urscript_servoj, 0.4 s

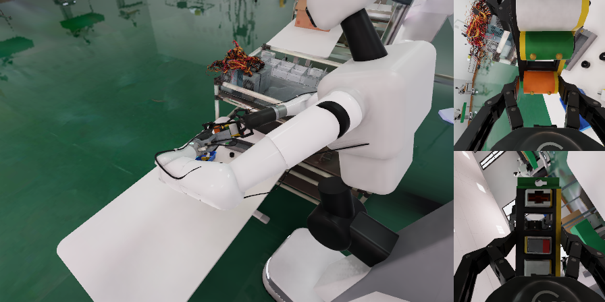R joints 49 -68 -41 60 -41 -53 99, 420 140 340, 32 95 -3, -54 15 -83, 64. L joints -64 31 47 -52 37 71 76, 463 170 320, 42 -81 -41, -54 14 -83, 57. Camera -136 689 997, 50 -49 -71, -69 -72 0
servoj([0.8537, -1.1789, -0.7164, 1.0474, -0.7148, -0.9184, 1.7244]) # right
rq_move(86) # right
servoj([-1.1243, 0.5464, 0.8272, -0.9040, 0.6521, 1.2441, 1.3252]) # left
rq_move(103) # left

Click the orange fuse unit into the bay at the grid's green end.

rq_move(128) # right
servoj([-1.1235, 0.5459, 0.8270, -0.8998, 0.6520, 1.2455, 1.3256]) # left
rq_move(97) # left
